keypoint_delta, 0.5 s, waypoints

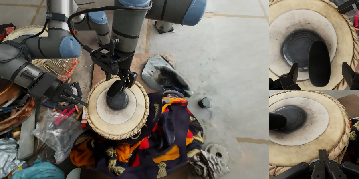R -208 442 84, 68 64 -35, -45 0 -89, 0. L -78 411 160, -26 89 -37, -82 0 57, 75. Camera 778, 0 95 32, 100 0 0

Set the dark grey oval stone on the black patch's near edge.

R477443512500498496504498504 L518436526504500497496500503
